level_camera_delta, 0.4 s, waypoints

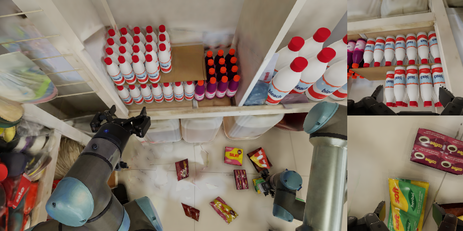R 422 1180 47, 0 100 -1, -32 1 95, 75. L -167 523 233, 11 54 84, -99 1 13, 88. Camera 1253, -6 93 37, 100 7 0

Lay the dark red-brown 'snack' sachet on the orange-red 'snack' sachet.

R434514518501447500501
